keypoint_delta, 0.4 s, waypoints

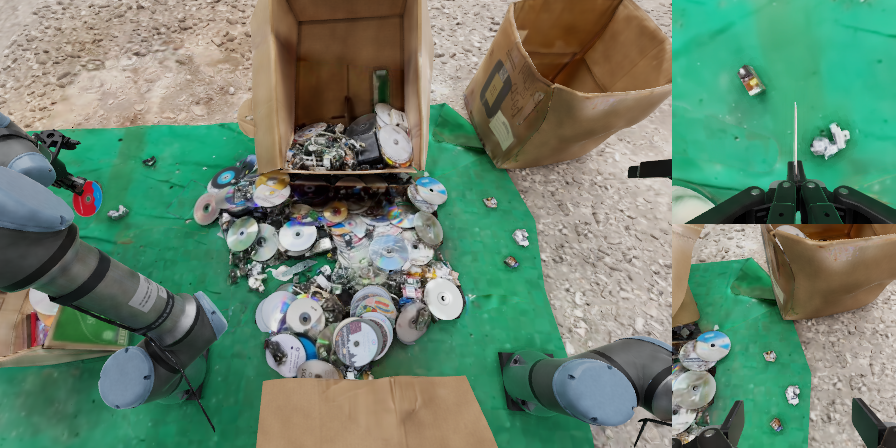R 575 459 299, 0 87 49, 100 1 -2, 88. L -808 769 450, -17 99 2, 98 17 -11, 3. Camera 895, -1 92 40, 100 2 0

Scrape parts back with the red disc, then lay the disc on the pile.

L501507496495499501504500500
